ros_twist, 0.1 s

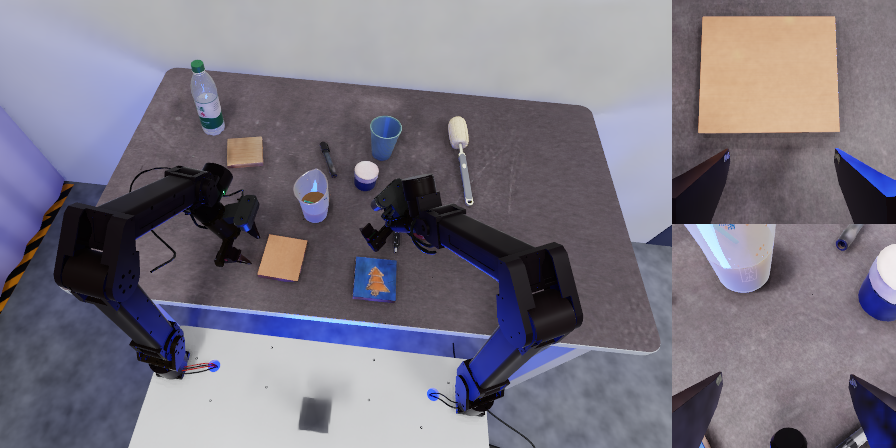R 360 -86 78, 42 54 -73, 81 -58 4, 84. L 262 192 52, -4 -46 -89, -100 7 1, 68. Camera -159 -29 879, 52 3 -85, 11 -99 3

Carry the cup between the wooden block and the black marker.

right_twist: {linear: {x: -0.022, y: 0.113, z: -0.003}, angular: {x: 0.54, y: -0.38, z: -0.12}}
right_gripper: {position: 0.089}
left_twist: {linear: {x: 0.000, y: 0.000, z: 0.000}, angular: {x: 0.00, y: 0.00, z: 0.00}}
left_gripper: {position: 0.068}
